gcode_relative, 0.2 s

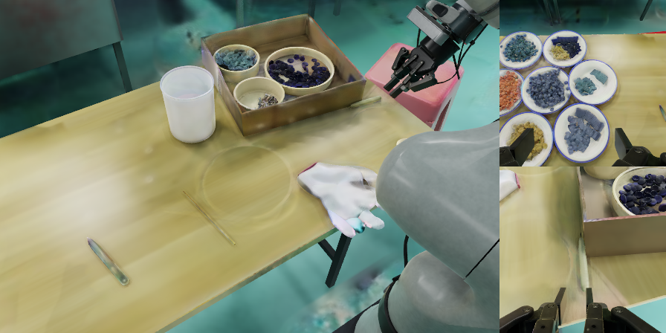R 452 -741 36, 16 64 -75, 97 -26 -1, 25. L 348 361 404, 48 -2 -87, -1 -100 1, 88. Camera -43 -1 702, 54 -35 -76, -54 -84 1

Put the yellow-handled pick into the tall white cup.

T1 G91 G1 X0.0 Y0.0 Z0.0 A0.0 B0.0 C0.0 S25.5
